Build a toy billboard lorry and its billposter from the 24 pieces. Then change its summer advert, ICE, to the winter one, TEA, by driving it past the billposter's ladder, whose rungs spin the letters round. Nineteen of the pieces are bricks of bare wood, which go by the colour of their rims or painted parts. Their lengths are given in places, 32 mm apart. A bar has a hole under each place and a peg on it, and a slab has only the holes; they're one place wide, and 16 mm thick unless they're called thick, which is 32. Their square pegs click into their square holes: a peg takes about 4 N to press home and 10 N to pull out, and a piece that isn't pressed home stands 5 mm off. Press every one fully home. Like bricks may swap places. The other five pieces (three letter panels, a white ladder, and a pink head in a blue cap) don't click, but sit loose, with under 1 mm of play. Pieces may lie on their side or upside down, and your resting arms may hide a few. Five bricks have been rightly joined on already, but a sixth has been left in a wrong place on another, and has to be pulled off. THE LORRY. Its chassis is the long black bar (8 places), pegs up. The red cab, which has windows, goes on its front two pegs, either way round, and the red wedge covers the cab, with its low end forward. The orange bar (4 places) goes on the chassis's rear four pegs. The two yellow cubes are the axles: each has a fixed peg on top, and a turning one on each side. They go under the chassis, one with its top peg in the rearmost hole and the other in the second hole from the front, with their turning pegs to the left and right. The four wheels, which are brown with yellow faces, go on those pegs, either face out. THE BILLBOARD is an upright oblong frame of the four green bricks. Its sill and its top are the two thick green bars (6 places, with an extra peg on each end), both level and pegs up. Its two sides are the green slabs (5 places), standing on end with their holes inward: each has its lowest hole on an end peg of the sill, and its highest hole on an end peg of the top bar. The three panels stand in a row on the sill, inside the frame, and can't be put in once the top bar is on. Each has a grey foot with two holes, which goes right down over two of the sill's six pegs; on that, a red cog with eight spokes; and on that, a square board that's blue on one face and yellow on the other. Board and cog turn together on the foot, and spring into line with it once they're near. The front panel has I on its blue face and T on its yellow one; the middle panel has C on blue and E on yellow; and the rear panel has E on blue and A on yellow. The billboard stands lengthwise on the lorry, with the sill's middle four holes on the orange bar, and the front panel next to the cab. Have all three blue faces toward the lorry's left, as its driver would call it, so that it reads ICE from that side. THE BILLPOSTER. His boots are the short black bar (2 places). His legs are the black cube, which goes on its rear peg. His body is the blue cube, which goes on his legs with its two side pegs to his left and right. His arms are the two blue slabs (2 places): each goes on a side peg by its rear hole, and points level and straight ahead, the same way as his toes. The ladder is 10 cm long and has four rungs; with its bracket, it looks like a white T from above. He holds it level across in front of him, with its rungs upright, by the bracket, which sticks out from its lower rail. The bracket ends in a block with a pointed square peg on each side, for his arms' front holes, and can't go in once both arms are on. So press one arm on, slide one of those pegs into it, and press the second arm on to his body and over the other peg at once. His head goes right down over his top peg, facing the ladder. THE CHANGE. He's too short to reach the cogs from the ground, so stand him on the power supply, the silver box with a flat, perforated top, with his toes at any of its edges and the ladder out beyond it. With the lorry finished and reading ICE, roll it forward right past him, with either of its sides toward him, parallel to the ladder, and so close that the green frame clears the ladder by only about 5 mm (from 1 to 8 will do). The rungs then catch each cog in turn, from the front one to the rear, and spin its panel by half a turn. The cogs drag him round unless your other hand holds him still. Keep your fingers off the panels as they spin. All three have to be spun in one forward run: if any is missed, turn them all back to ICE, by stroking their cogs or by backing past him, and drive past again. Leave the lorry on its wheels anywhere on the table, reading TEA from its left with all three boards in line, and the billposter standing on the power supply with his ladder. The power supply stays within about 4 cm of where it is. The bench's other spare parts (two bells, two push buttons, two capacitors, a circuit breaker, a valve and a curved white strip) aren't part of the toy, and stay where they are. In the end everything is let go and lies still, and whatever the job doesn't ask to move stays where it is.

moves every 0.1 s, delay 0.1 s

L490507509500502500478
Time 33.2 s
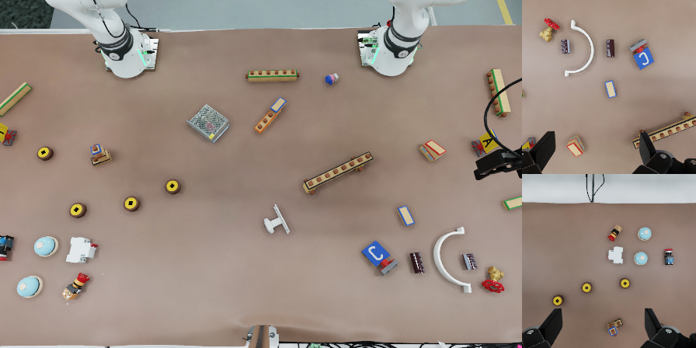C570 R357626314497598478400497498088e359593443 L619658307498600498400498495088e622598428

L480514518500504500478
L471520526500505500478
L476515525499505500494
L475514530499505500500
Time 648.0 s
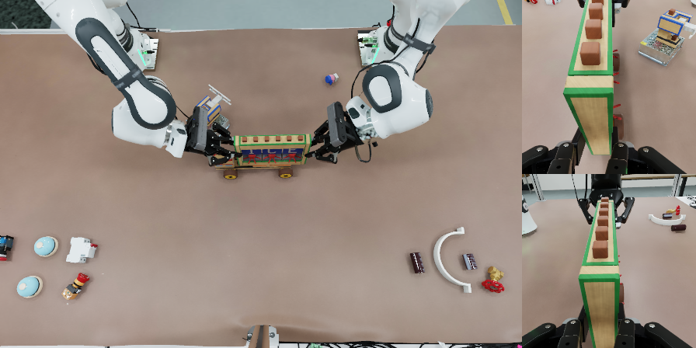C570 R478718351587550501501501400032e372605422 L529722352428570499499501600031e611597432

L505501501
L505501501
L505501501
L504501502
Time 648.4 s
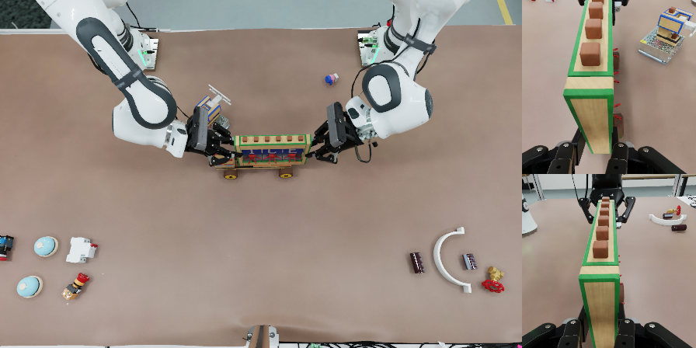C570 R479718351587550501501500400032e373605422 L529722352429571499499500600031e611597432

L504501502
L503501501
L503501501
R498501500 L503501501
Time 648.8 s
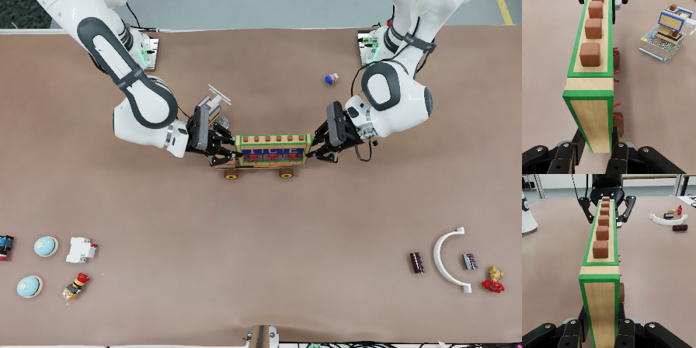C570 R479718351586550501502500400032e373605422 L529722352430572499499501600031e611597433

R498501500 L502501501
R498501500 L502501500
R498501500 L502501500
R498501500 L502501500
R498501500 L502501500
R498501500 L502501500
R498501500 L502501500
R498501500 L502501500
R498501500500501500516 L502501500500500500517
R498501500500501500516 L502501500500500500517
R498501500500501500516 L502501500500500500517
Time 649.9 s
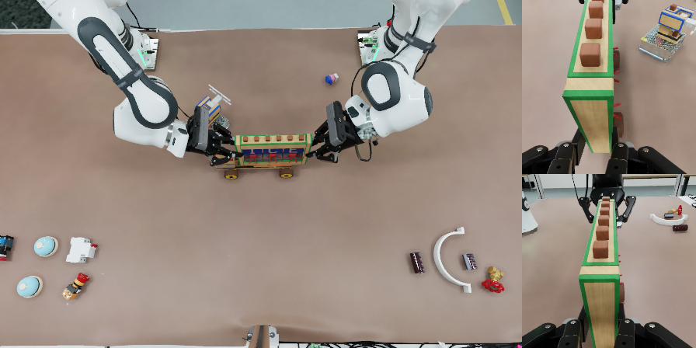C570 R479718351586551501502500400034e373605422 L530722352430572498499501600034e611597433

R499500501500500500512 L501500501500500500510
R491492502 L501488501
R481484502 L505478500
R473475503 L512472501
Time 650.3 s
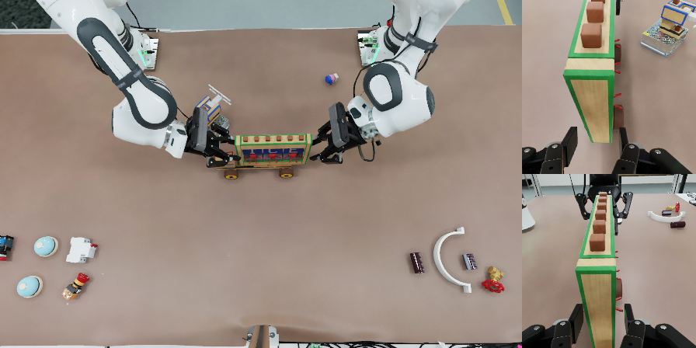C570 R476719350586552500500499400048e372604423 L533723352431573497497501600048e612596434

R468468506 L518469503
R479457512501498499524 L514476505
R492450517502498500524 L507484507501503501500
R503446521502497500524 L500491507501503500500
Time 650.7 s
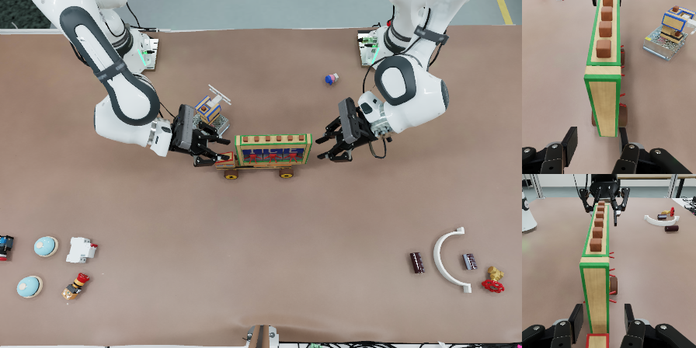C570 R469712349586551499501498400054e370601428 L537717351431572495496502600048e613594439

R507457520502497501512 L497496507502504500500
R512461524502497501500 L495497505502503500500
R518464528503496501500 L495497504502503500500
R523463532503495502500 L496496502
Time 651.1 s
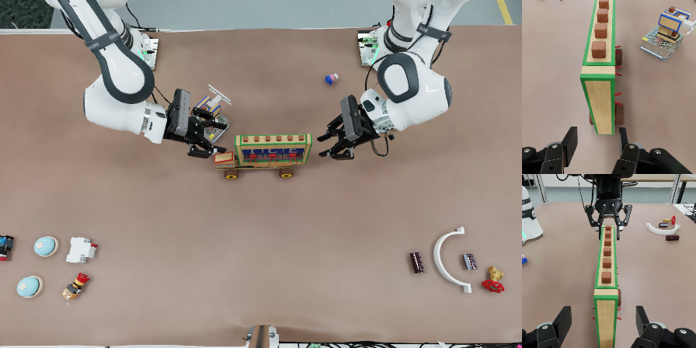C570 R470699352586551500502497400072e370596438 L538716352431572497497502600048e613594441

R519470527502496501500 L496496500
R523477531502496502500 L497496498
R527484535502495502500 L498497498
R532489540502494503500 L499499498
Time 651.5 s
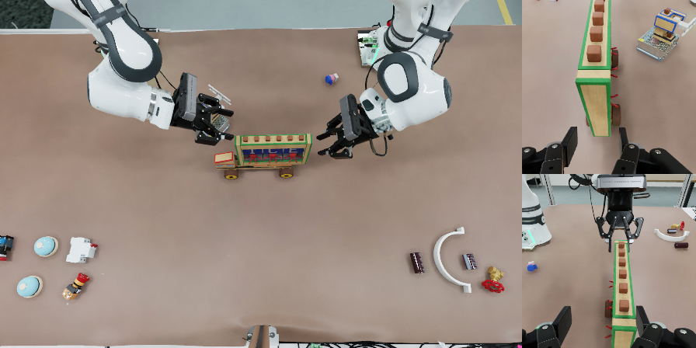C570 R477691360585552504506498400072e371594445 L537715353431572498498501600048e613593441

R527492532502495502500
R528494532501496503500
R529495532501496503500
R533495536501495503500
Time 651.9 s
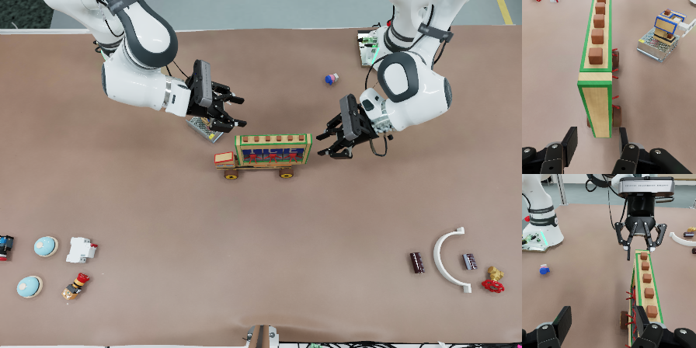C570 R485690369584554509512498401072e373594447 L537715353431572498498501600048e613593441

R527495529501496503500
R529494530501496503500
R531493530501496502500
R536492533501496502500
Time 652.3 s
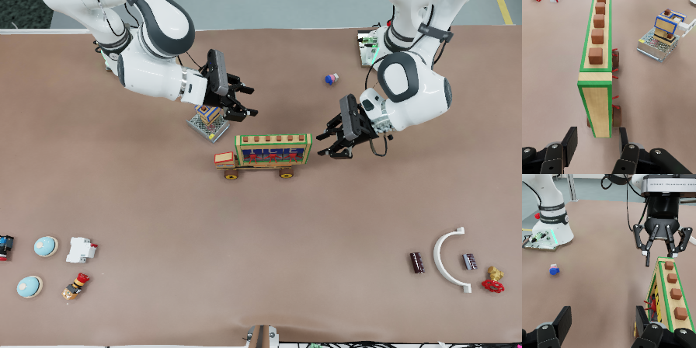C570 R492691378582556513517498401072e374593449 L537715353431572498498501600048e613593441

R532491526501497502500
R534491527501496502500
R537491528501496501500
R541492531501495501500
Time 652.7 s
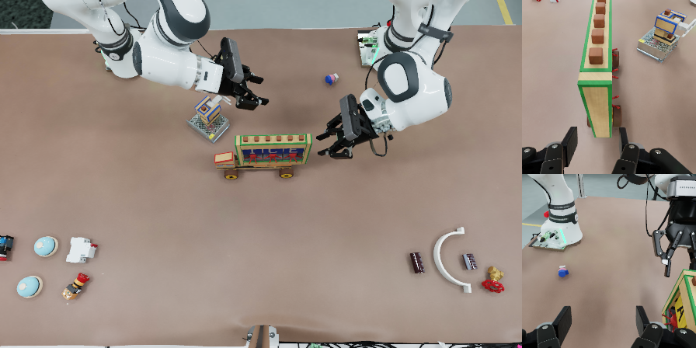C570 R499691386580558516521498402072e375594450 L537715352431572498498501600048e613593441

R535494524501496500500
R538495525502496500500
R540496526503495500500
R544496530503495501500
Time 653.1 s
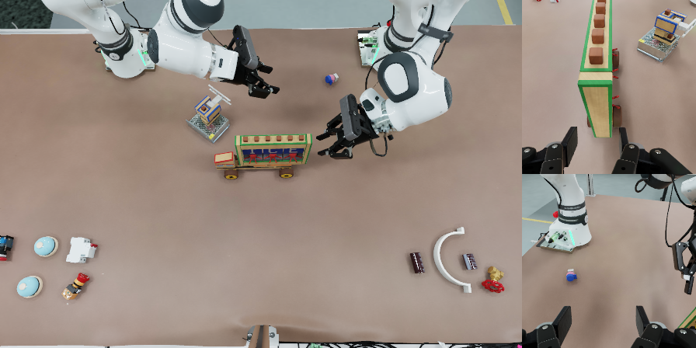C570 R507690396578560519526497404072e377594450 L537715352431572498498501600048e613593441

R539496524503496500500
R541496525503496500500
R542496527503496500500
R545496530503495500500
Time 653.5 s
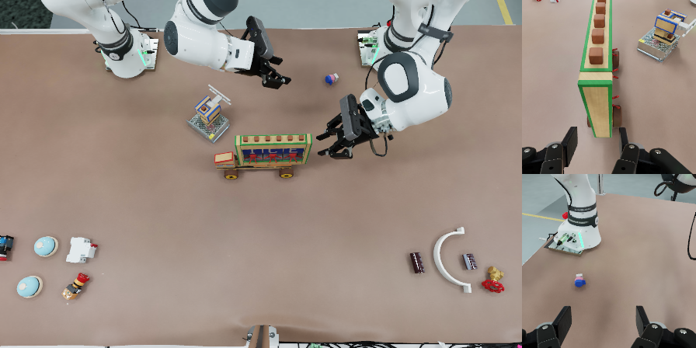C570 R515690404576561523531497405072e380595448 L537715352431572498498501600048e613593441

R540495525503496499500
R541496526503496499500
R542497527503496500500
R546497531504495500500
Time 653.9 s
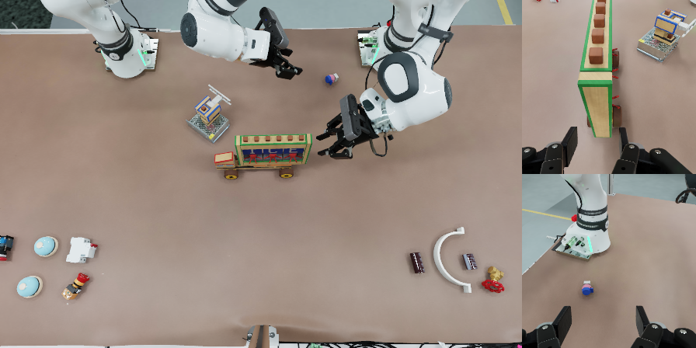C570 R523690412574562527536497407072e383597445 L537715352431572498498501600048e613593441

R540497526504497499500
R541501527504497499500
R541506527504496499500
R544509531504496500500
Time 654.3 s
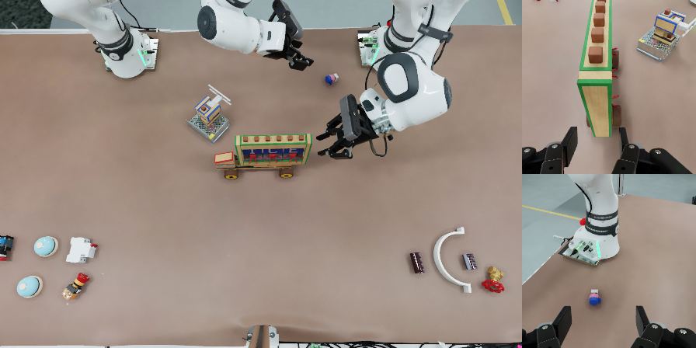C570 R531691421572563531541498409072e388600442 L537715353431572498498501600048e613594441

R539507524504497499500
R538514523504497499500
R537521521503497499500
R537527523503497500500
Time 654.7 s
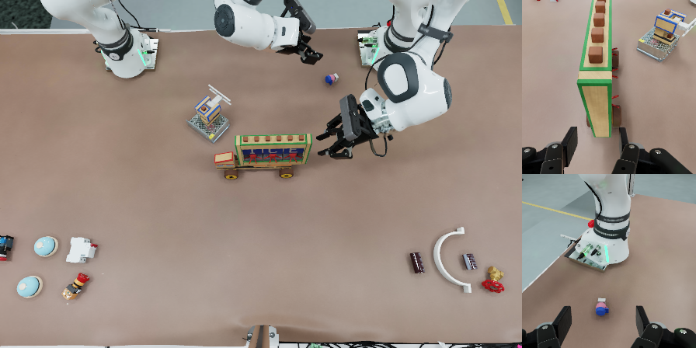C570 R538695428570563534545498411072e393603438 L537715353431572498498501600048e613594441

R533522518504498500500
R530528515504499500500
R527533511504499499500
R526540511503499499500
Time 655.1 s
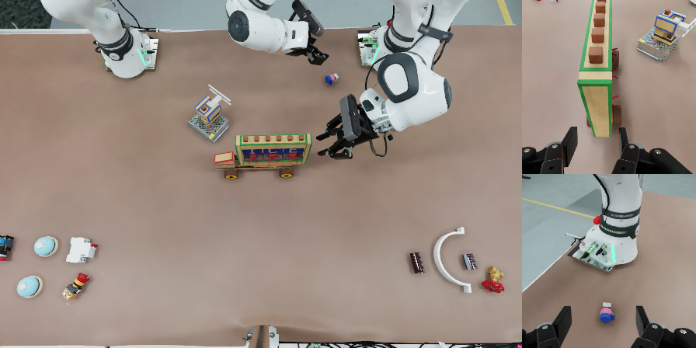C570 R543703433569563537548500412072e399609434 L537715352431572498498501600048e613594441

R523533509
R522536508
R521538506
R520543506
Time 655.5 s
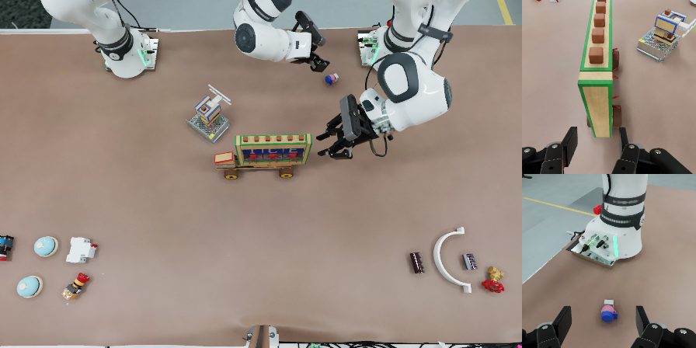C570 R546714436568563538548501412072e404615430 L537715352431572498498501600048e613594441

R518535505
R518537506
R519539507502499498500
R519541507502499498500
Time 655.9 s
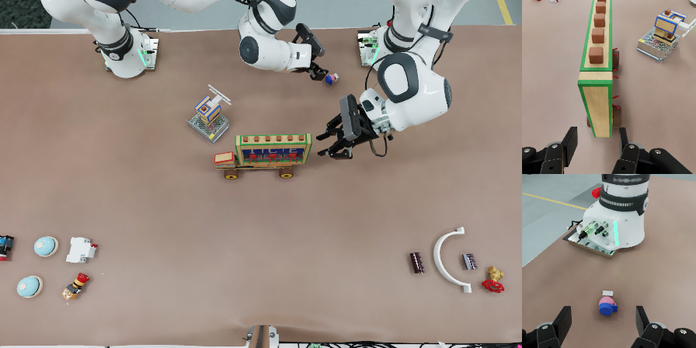C570 R547725436567563538549501413072e409622426 L537715352431572498498501600048e613594441

R518534507502500498500
R517532506
R517528506
R516524506
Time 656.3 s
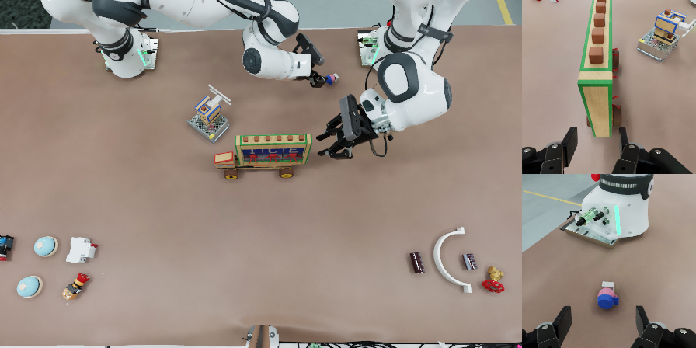C570 R548737437567563539550501413072e413630422 L537715352431572498498501600048e613594441

R515521506
R515518505
R514516505
R513514505
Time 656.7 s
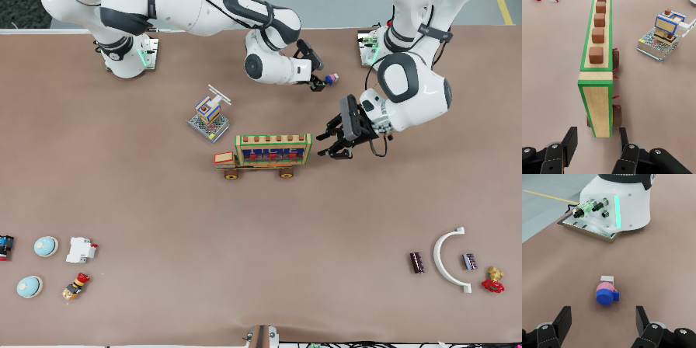C570 R549742438567563539550501413072e415635421 L537715352431572498498501600048e613594441

R513513505502500498500
R512512505
R512513505
R512510505
